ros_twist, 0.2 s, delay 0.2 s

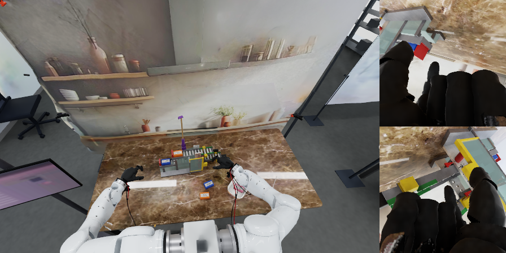R 509 -165 122, 0 97 -25, -100 2 5, 39, tips 1 -116 211, 11 -170 196, -24 -127 100, -12 -129 91, 9 -120 82. L 462 348 144, 15 -80 -58, 98 19 0, 39, tips -31 118 205, -18 163 198, -28 125 101, -16 122 93, 2 118 86. Camera -85 28 1237, 66 -3 -75, -7 -100 -2

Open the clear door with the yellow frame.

right_twist: {linear: {x: 0.002, y: 0.032, z: 0.003}, angular: {x: -0.02, y: -0.05, z: -0.01}}
right_gripper: {position: 0.043}
right_thumb: {thumb_x: 0.000, thumb_y: 0.000, thumb_z: 0.000}
right_index: {index_x: 0.000, index_y: 0.000, index_z: 0.000}
right_middle: {middle_x: 0.000, middle_y: 0.000, middle_z: 0.000}
right_ring: {ring_x: 0.000, ring_y: 0.000, ring_z: 0.000}
right_little: {little_x: 0.000, little_y: 0.000, little_z: 0.000}
left_twist: {linear: {x: 0.000, y: 0.000, z: 0.000}, angular: {x: 0.00, y: 0.00, z: 0.00}}
left_gripper: {position: 0.042}
left_thumb: {thumb_x: 0.000, thumb_y: 0.000, thumb_z: 0.000}
left_index: {index_x: 0.000, index_y: 0.000, index_z: 0.000}
left_middle: {middle_x: 0.000, middle_y: 0.000, middle_z: 0.000}
left_ring: {ring_x: 0.000, ring_y: 0.000, ring_z: 0.000}
left_little: {little_x: 0.000, little_y: 0.000, little_z: 0.000}
